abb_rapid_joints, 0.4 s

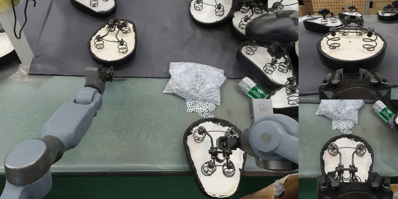R joints -107 -40 66 114 152 -27 43, 492 -236 205, 36 2 -93, 8 -100 0, 77. L joints -4 -79 56 -16 -86 -1 -5, 892 243 40, 90 0 -43, 0 -100 0, 40. Camera 137 -25 944, 55 6 -83, 11 -99 0
T_ROB_R: MoveAbsJ [-106.5,-39.6,65.9,114.2,151.7,-26.7,42.7], vmax, fine, tool0;
T_ROB_R: g_MoveTo 77.4;
T_ROB_L: MoveAbsJ [-4.2,-79.3,56.2,-15.8,-86.2,-0.8,-4.9], vmax, fine, tool0;
T_ROB_L: g_MoveTo 40.4;

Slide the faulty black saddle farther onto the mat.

T_ROB_R: MoveAbsJ [-105.7,-40.3,64.0,114.7,152.3,-26.7,41.9], vmax, fine, tool0;
T_ROB_R: g_MoveTo 78.3;
T_ROB_L: MoveAbsJ [-4.4,-79.1,56.1,-16.1,-86.3,-1.1,-5.2], vmax, fine, tool0;
T_ROB_L: g_MoveTo 39.6;
